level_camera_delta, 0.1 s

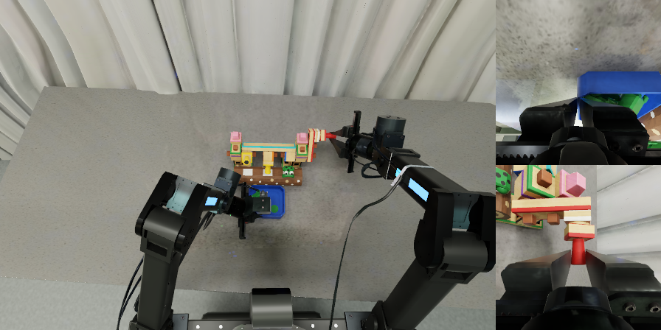R 231 753 450, -49 60 63, 3 -71 70, 17. L 15 912 260, 63 77 -2, 4 0 100, 3. Camera 936, -2 90 43, 100 2 0

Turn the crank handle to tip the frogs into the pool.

R501509505499500500483 L505500499500501498497
